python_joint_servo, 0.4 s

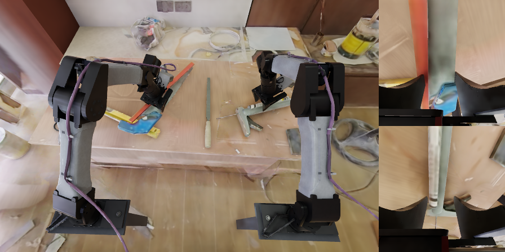R joints 3 149 117 -55 21 70, 488 -319 76, 6 -36 -93, -93 -37 8, 60. L joints -16 136 93 -29 4 13, 456 173 88, 29 -15 -94, -49 -87 -1, 63. Camera -29 2 759, 49 2 -87, 2 -100 -1
right.servo_j([0.048, 2.609, 2.050, -0.960, 0.372, 1.214])
right.gripper.move(0.060)
left.servo_j([-0.286, 2.373, 1.630, -0.503, 0.063, 0.223])
left.gripper.move(0.063)

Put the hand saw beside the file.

right.servo_j([0.050, 2.560, 2.036, -0.962, 0.362, 1.299])
left.servo_j([-0.499, 2.647, 2.167, -0.763, -0.159, -0.442])
left.gripper.move(0.022)
